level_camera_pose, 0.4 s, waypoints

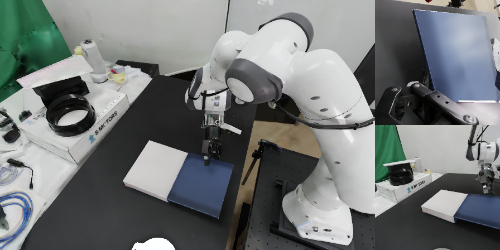R 101 776 459, -7 52 -85, -50 -76 -42, 84. Camera 842, 0 75 67, 100 0 0
R525694365493552415450424458084

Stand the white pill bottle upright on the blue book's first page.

R538689400501567426457434439084
